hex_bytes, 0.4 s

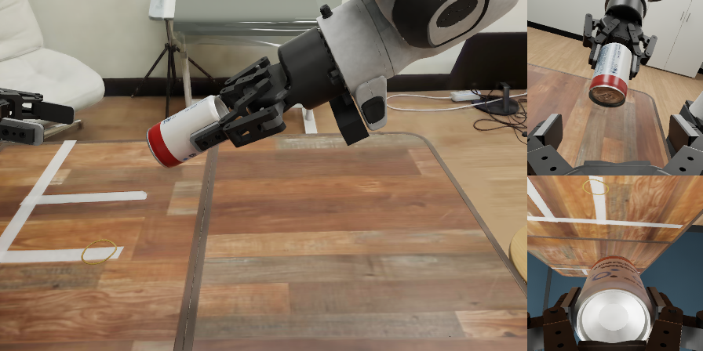R -68 232 447, -89 46 -2, 5 5 -100, 50. L -236 223 437, 97 23 1, 6 -24 -97, 84. Camera 465, -1 56 83, 100 2 0

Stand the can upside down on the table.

9558E87EB7E3B95879E157218757D08E847C807000
